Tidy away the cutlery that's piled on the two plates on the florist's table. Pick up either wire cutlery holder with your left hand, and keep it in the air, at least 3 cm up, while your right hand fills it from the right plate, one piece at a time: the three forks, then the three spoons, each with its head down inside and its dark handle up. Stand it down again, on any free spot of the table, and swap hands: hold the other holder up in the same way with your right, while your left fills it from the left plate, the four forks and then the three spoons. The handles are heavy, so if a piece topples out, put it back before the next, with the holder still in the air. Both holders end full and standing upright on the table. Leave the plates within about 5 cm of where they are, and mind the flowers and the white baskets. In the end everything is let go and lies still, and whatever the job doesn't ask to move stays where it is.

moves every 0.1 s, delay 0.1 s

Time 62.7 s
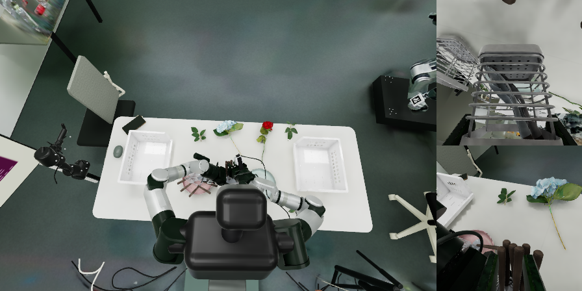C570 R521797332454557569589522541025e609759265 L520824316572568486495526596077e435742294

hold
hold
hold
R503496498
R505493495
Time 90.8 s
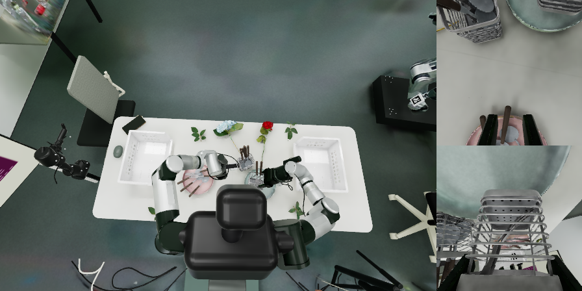C570 R566824313434574491485475405077e620750262 L507826326518598501510499400025e451723306

L483521499501507509500
L496508500501503503500
L499503499
hold
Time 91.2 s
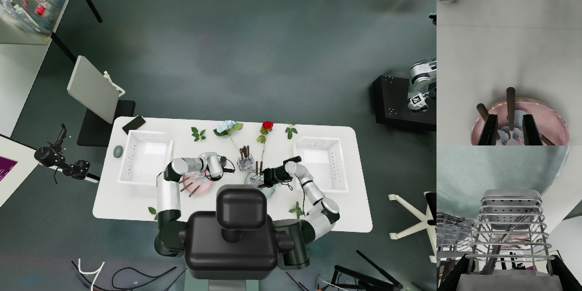C570 R566824313434574491485475405077e620750262 L499834326503600500498500400025e454730304

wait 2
L500504500
L500508500
L500519499
L500526499499499500500e502530489
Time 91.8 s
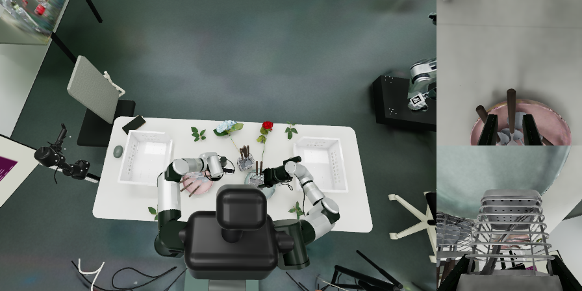C570 R566824313434574491485475405077e620750262 L499836326503600501498501400025e455732303

L499527497e501532487
L501526497499497499500
L502517498
L501508499
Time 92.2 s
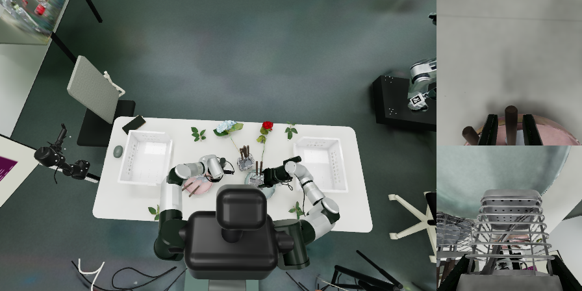C570 R566824313434574491485475405077e620750262 L499846326503600500499500400025e457742300

L501503500500500499475
L501501500500500499475
L503495500500500499487
L504490500500500500488e495498501
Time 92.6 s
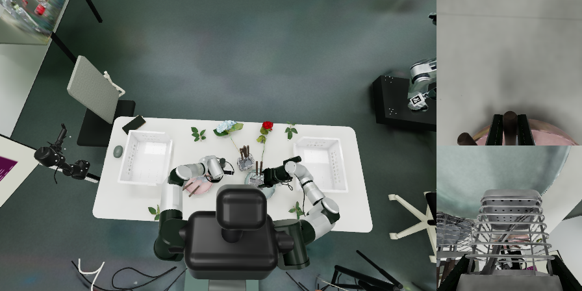C570 R566824313434574491485475405077e620750262 L499848325503600500499500400013e457742299

L510476502500498499488e492490505
L516466501499495497490
L524452505499491494490
L529444507499487491490
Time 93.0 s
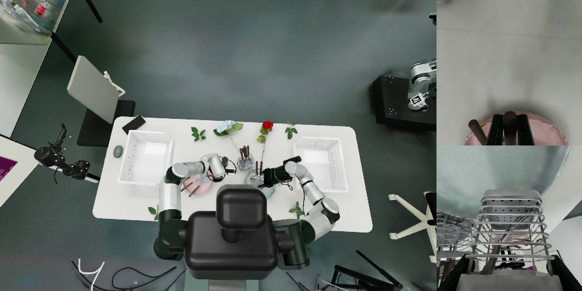C570 R566824313434574491485475405077e620750262 L503837325505600499505499400013e455738301

L536439510499483488490
L539439510499480485490
L542439511501479482490
L543440511502478481490
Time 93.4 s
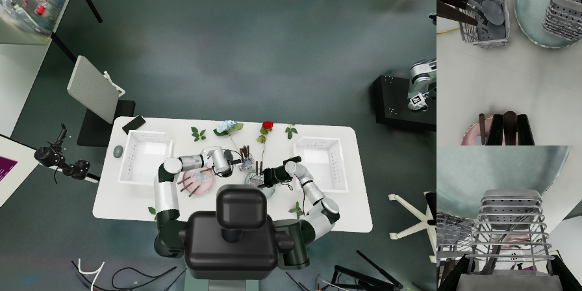C570 R566824313434574491485475405077e620750262 L516817328520598500527494404013e451728304

L546442511504478479490
L548444512507478478490e493496500
L550448511510477476490e498506498
L553451510512476473490
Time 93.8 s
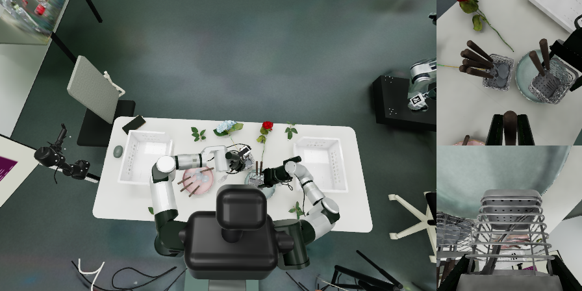C570 R566824313434574491485475405077e620750262 L537791334548585521559486421013e448724305

L552462506514479474490
L534479501509488484490
L533484501509487484490
L522486506508489488490
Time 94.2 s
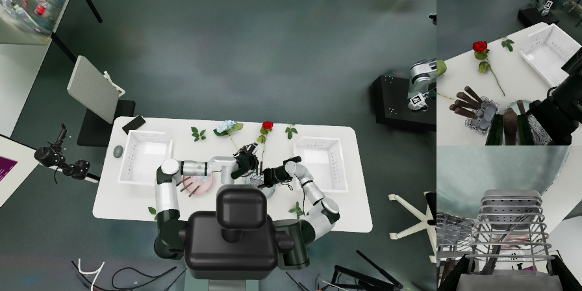C570 R566824313434574491485475405077e620750262 L554777338561562549574478436013e453733303

L523496498506493489490
L522498507509489488490e523537481
L518506500505493491490e519531483
L507510498501496496490
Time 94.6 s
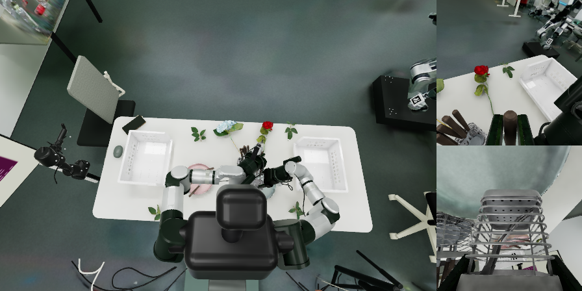C570 R566824313434574491485475405077e620750262 L564774339562544565578473443013e460745298

L500506501
L501503499
hold
hold
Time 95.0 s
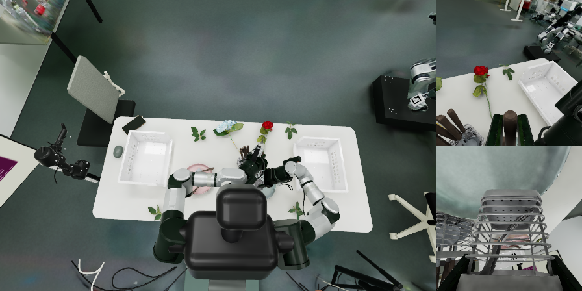C570 R566824313434574491485475405077e620750262 L564776339561542567579472445013e462748295

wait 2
L500503498
L500506497
L499515494
L498521492
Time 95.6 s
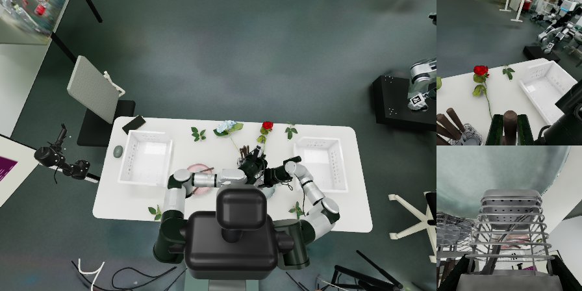C570 R566824313434574491485475405077e620750262 L564778339562542567579472445013e462750294

L497530489
L497533487
L497534487
L497532488
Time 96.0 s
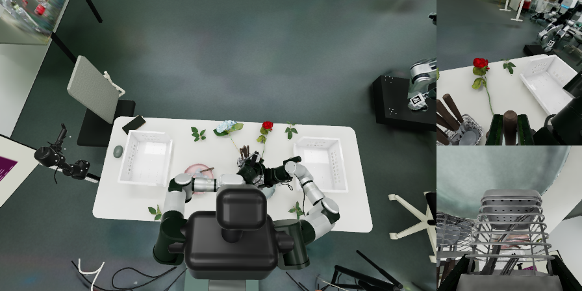C570 R566824313434574491485475405077e620750262 L564789335562542567579472445013e462755290

L498525490
L498520492
L499511495
L499507498
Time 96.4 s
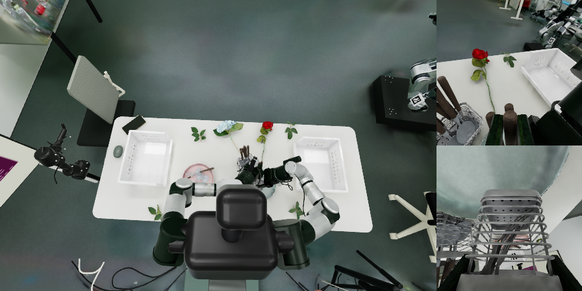C570 R566824313434574491485475405077e620750262 L563798331562542567579472445013e462760286

L500503499499501500514
L499502499499501500514
L499501500500500501511
hold
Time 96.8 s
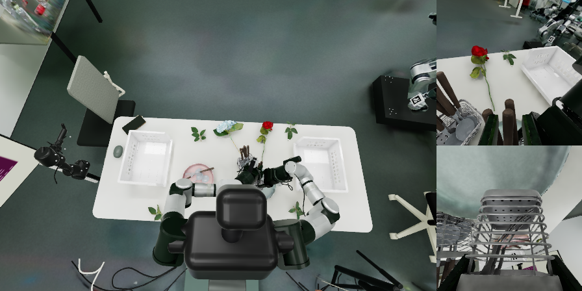C570 R566824313434574491485475405077e620750262 L563799331562543566578471445025e461760285

hold
hold
hold
L496497498
L493494495
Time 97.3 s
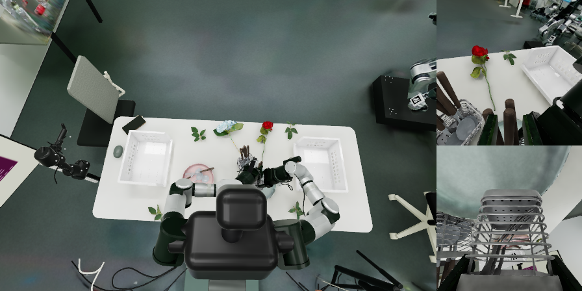C570 R566824313434574491485475405077e620750262 L563799330562543566578472445025e460760286

L482492493498503503500
L472492490495507506500
L456498498492514513500
L446506503489521519500
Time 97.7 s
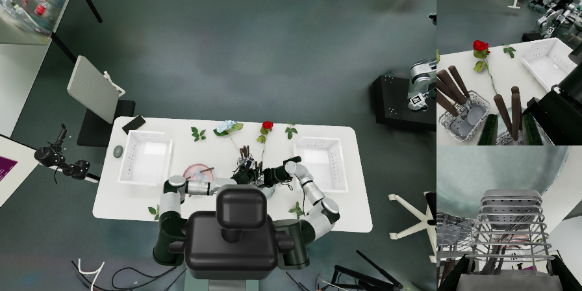C570 R566824313434574491485475405077e620750262 L554797326564552557575473440025e452754290

L441514512490522522500
L462509513495514515500e483454517
L466513512495513515500e497460513
L472512506494512512500
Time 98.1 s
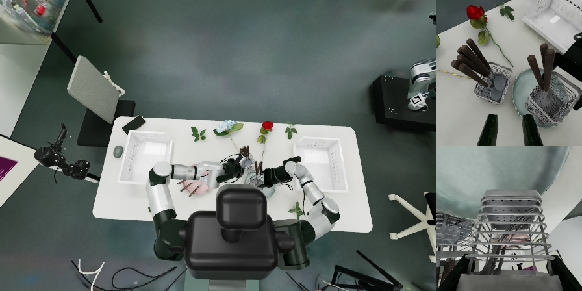C570 R566824313434574491485475405077e620750262 L535803328559574531562482424025e440731301

L455520518496514518500
L444533514493520526500
L434543519495522531500e518497505
L431549520495524533500
